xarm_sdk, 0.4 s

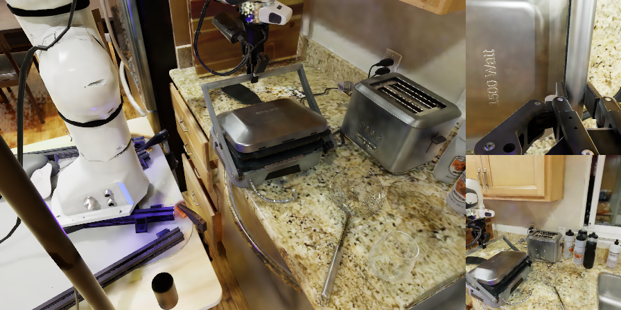R 431 142 230, 0 2 -100, 4 100 2, 21. Camera 38 -569 664, 31 67 -68, 91 -42 0
arm.set_servo_cartesian([430.6, 142.1, 229.6, 178.8, -0.2, 178.0])
arm.set_gripper_position(212)

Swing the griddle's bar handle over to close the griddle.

arm.set_servo_cartesian([426.5, 155.1, 198.1, 180.0, -0.1, 177.4])
arm.set_gripper_position(0)
